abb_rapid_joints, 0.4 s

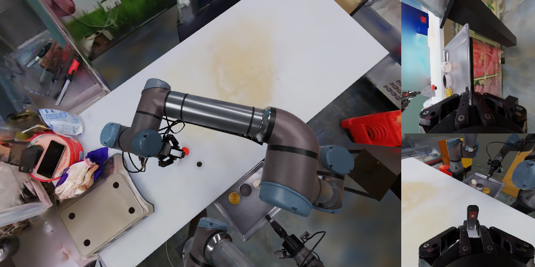R joints 127 -44 50 -60 -90 0, 413 131 152, -47 -35 -81, -61 79 1, 26. L joints -57 -63 121 -100 -64 -248, -104 -13 -18, 80 1 -60, -60 0 -80, 7. Camera 332 78 904, 12 -10 -99, -62 -78 0
T_ROB_R: MoveAbsJ [127.0,-43.9,50.3,-60.0,-89.5,0.0], vmax, fine, tool0;
T_ROB_R: g_MoveTo 26.0;
T_ROB_L: MoveAbsJ [-56.9,-62.5,121.3,-100.2,-64.1,-248.2], vmax, fine, tool0;
T_ROB_L: g_MoveTo 6.7;

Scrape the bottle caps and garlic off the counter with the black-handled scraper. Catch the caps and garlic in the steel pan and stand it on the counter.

T_ROB_R: MoveAbsJ [126.9,-59.3,76.5,-67.4,-89.2,0.2], vmax, fine, tool0;
T_ROB_R: g_MoveTo 0.3;
T_ROB_L: g_MoveTo 0.0;
